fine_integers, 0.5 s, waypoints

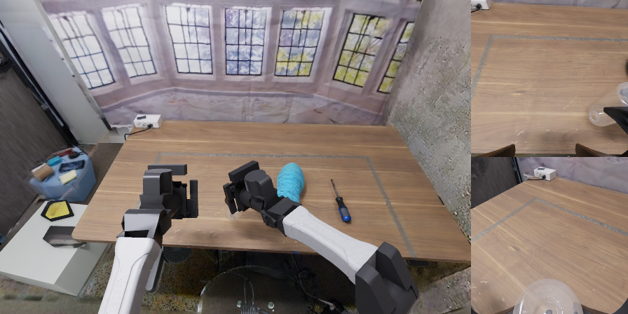R 400 99 170, 66 59 -47, 63 -77 -8, 58. L 317 247 240, 76 -2 -65, 0 -100 4, 74. Camera -46 61 842, 69 5 -72, 5 -100 -2
39982,9908,16952,-22643,-7508,-13133,5845,31655,24744,23997,28248,293,12982,7351

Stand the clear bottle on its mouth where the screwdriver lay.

39923,9333,13689,-23040,-8527,-13200,4052,31146,25361,24715,28561,168,13096,7317
